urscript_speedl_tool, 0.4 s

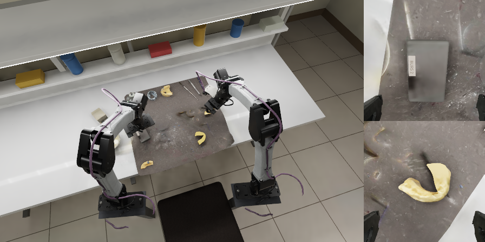R 154 898 570, -23 96 15, 68 5 74, 90. L -227 905 437, -7 99 11, 85 0 53, 88. Camera 980, -2 88 47, 100 2 0

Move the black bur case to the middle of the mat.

speedl(in_tool([0.000, 0.000, 0.000, 0.00, 0.00, 0.00]), a=5) # right
rq_move(0) # right
speedl(in_tool([-0.005, 0.000, 0.060, 0.00, -0.01, 0.00]), a=5) # left
rq_move(36) # left
